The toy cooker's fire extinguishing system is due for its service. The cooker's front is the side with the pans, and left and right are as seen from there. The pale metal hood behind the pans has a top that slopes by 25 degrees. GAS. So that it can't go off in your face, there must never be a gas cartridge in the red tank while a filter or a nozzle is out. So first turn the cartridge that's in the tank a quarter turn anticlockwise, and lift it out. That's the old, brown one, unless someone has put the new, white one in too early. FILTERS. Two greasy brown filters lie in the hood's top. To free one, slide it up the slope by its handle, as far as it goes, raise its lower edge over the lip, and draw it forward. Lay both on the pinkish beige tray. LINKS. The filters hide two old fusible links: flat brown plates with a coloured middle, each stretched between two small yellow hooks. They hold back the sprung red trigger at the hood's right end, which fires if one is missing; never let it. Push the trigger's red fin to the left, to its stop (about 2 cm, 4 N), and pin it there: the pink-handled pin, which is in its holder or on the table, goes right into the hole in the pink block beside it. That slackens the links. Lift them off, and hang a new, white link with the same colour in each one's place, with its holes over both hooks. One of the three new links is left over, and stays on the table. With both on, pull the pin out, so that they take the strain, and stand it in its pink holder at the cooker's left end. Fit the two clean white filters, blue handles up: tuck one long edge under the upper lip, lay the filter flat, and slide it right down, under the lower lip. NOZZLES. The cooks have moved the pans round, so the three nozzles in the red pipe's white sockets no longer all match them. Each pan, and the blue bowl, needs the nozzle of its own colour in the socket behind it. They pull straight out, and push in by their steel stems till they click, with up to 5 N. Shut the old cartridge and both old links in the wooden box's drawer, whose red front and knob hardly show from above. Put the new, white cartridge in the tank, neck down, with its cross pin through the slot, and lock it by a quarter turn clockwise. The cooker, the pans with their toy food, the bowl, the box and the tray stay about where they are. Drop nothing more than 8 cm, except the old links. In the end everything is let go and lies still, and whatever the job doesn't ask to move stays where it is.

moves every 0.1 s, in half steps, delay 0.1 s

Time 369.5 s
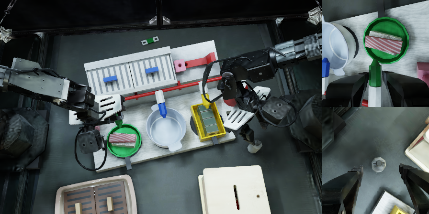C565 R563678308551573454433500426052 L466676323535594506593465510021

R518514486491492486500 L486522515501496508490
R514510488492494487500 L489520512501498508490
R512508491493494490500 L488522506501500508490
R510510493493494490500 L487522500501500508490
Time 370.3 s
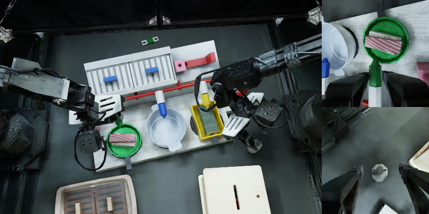C565 R565682307559566453438500422052 L466676322535594506593465509021

R509498494 L488522499501500508490
R508498496 L490520497502500507490
R508498496 L490522497500500507490
R507498498 L488522499500500507490
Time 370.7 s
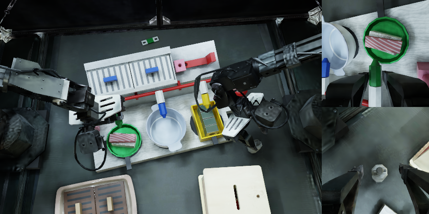C565 R565682306559565453438500422052 L466676322535594506593465509021

R508498496 L488522499500500507490
R508498496 L488522499501502508490
R510498497 L488522499500500507490
R510498497 L488522499500500507490
R510500497 L490522497500500507490
R508498496 L490522497501502508490
R508498496 L488522499500500507490
R508498496 L491520498500500507490
R511522496 L490522497500502507517
R514546495498502493500 L488524499501502508517
R516560495498502493500 L488522499501500508514
R518562496498502493500 L487522500501500508500
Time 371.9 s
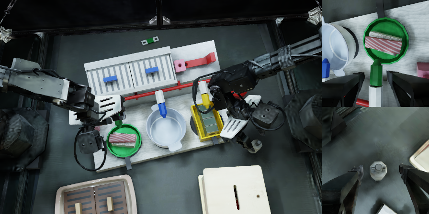C565 R564688306559566453437500422052 L466676322535594506593465509036

R520546497498502493500 L484506498500500507500
R520532497499500492500 L478494496500500507500
R520516497499500492460 L474482495500500507500
R520508497498500493460 L478476493501500506500
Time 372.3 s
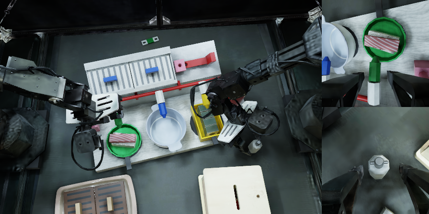C565 R565694306559565453437500422039 L464673323534594506593465510037

R520502497498500493462 L485462481501500506525
R520500497499500494473 L493452467499502504525
R520500497499500494473 L500450450500502503514
R520502497498500493473 L504454442
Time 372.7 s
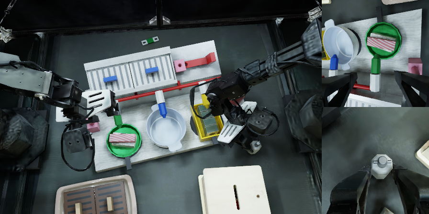C565 R564694306559565452437500422028 L462663318535593506593464510061

R517500498499500494490 L506462442
R517500498499502494490 L506478459
R520500497499500494490 L504486468500502503500
R518500499499502494490 L503490472
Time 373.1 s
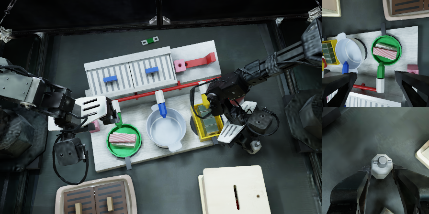C565 R565694306559565452438500422028 L463655310536593505593464510062

R518502499500502493490 L503490472
R517500498499502494490 L503498480
R517492498499500494490 L501508488
R520486497499500494490 L501514496
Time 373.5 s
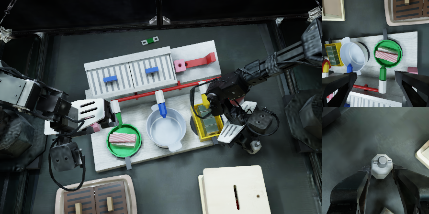C565 R565694306559565452438500422028 L464652307537593505592463509062

R520480497499500494490 L502514497
R517478498498502493490 L501516496502498507500
R517478498500502493490 L502514497
R517476498499502494490 L501516496
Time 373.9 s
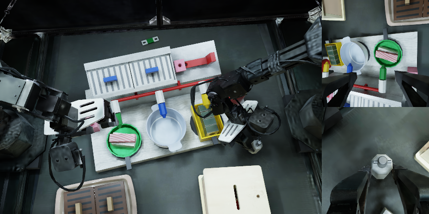C565 R565691306560565452438500422028 L464652307537593505592463510062

R517480498 L501518496
R517486498 L501518496
R514492498 L501518496
R514494498499500494490 L502518497
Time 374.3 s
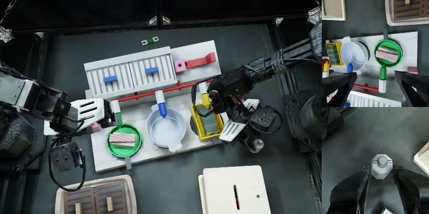C565 R565690306559565452438500422028 L464652307537593505592463510062

R514494498 L502518497
R514494498499502494490 L502518497
R513494500 L501518496
R514494498 L501518496
R514494498 L501518496
R514494498 L501518496
R514494498 L501518496
R514494498 L501514496
R511496498 L501510498
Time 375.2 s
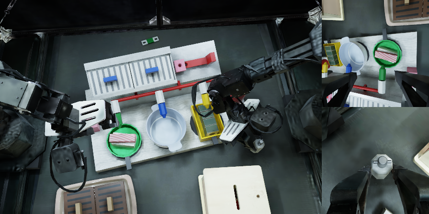C565 R566690306560564452438500422028 L464653307535594506593465510062

R508498499 L500506500
R507498500
R507498500
R506498499
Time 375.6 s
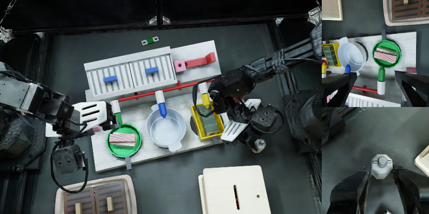C565 R566689306560564452437501422028 L464654307535594506593465510062

R506500499
R506500499
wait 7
R498476509510508497490
R497454520519516495490
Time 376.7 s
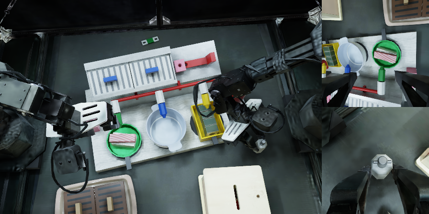C565 R567688306560564452436503423028 L464654307534594506593465510062

R497434538525524494490
R495428549529526495490
R491428558532528494490
R491430561532528494490
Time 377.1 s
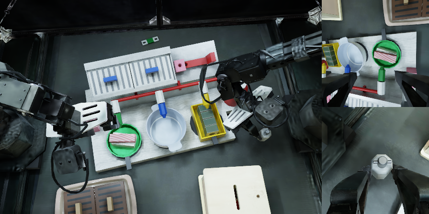C565 R568677313556569454424520438028 L464654307534594506593465510062

R489432567532528494490
R488432569532528494490
R487436573532528494490
R488438576534528495490
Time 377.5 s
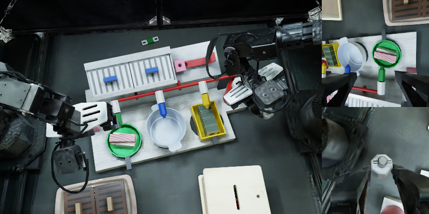C565 R567665325552575458416535458028 L464654307534594506593465510062

R488442579534528495490
R490444580534528495490
R490450583532526494490
R490456580530526493490
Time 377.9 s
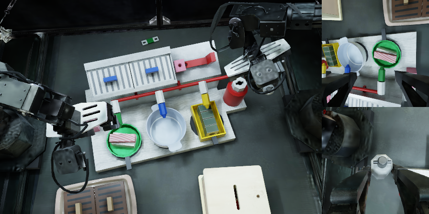C565 R567656339549580465413546483028 L464654307534594506593465510062

R490468560522518497490
R490472560522518497490
R490472570525520497490
R490480560521518496490
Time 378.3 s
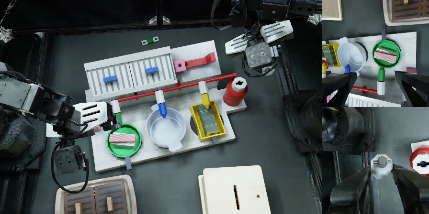C565 R567650349547583471413550502028 L464654307534594506593465510062

R489482564521518496490
R487482573525520494490
R489484564521518496490
R491490568522520494490
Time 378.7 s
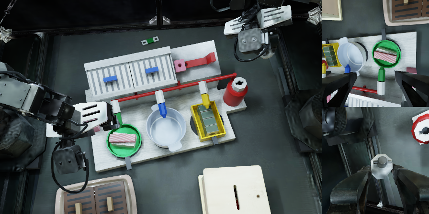C565 R566647360547585476417552520028 L464654307534594506593465510062

R489492577526522495490
R489496564521516496490
R491502568522518497490
R486506578526520495490
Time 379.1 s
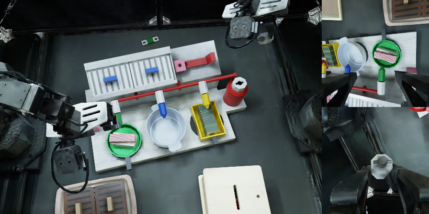C565 R566647370548586481422551536028 L464654307534594506593465510062

R489506567522516497490
R491512568522518497490
R489520574526522495490
R489516564522518497490
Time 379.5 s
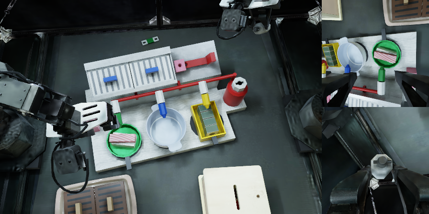C565 R566649382549586487430548553028 L464654307534594506593465510062

R490526566522516497490
R490534570528520496490
R491528558522516497490
R492536557522518497490
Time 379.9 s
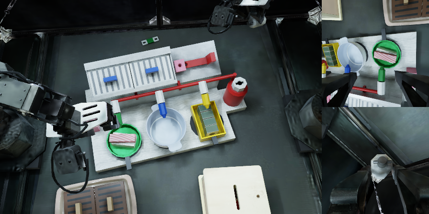C565 R566655391551586492439542567028 L464654307534594506593465510062

R490546560528522496490
R491538551522516497490
R491544548524516495490
R491554551528520496490
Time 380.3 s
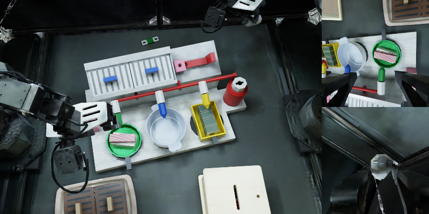C565 R566662398553585497450535580028 L464654307534594506593465510062

R493544542522516497490
R495552536522516494490
R495564536526520492490
R497554530522516494490
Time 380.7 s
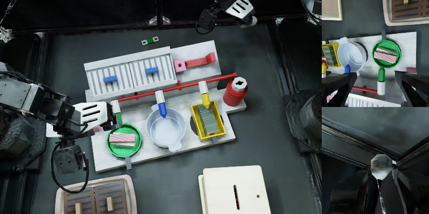C565 R565672404556583502463523590028 L464654307534594506593465510062

R496556522521514496490
R497558520522516494490
R497558518519514495490
R496550515516512495490
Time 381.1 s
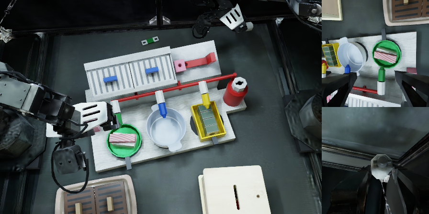C565 R566682407559580505475512596028 L464654307534594506593465510062

R496540512514510495490
R494534508514506495490
R494528505511504496490
R494524505510502497490
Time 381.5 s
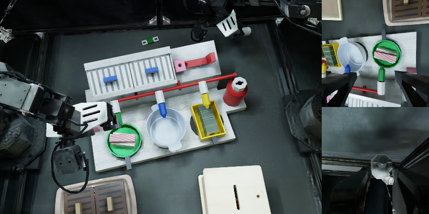C565 R566688408562578507483505598028 L464654307534594506593465510062

R494518505507500498490
R494518505507500498490
R494518505507502498490
R492518504508502499490
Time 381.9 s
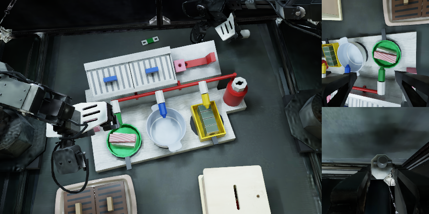C565 R566691408563577507486502599028 L464654307534594506593465510062

R495512504
R494506505
R494502505
R492502504
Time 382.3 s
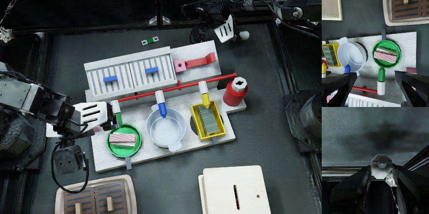C565 R566693408563577508488500599028 L464654307534594506593465510062

R492502504
R493502502
R492500504
R493502502
R494500505
R495502504
R495502504
R492500504
R492500504
R492500504
R492500504
R492500504
R491510506503494500490
R490518507504492498490
R490524507503492500490
R492526504501494498490
R492522504
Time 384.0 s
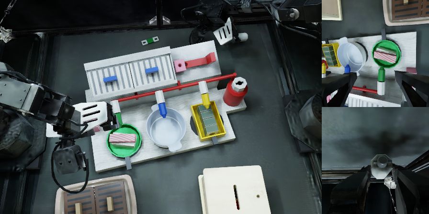C565 R565696409563577509486500599028 L464654307534594506593465510062

R495520504
R494516505
R493512502
R493506502503496500522
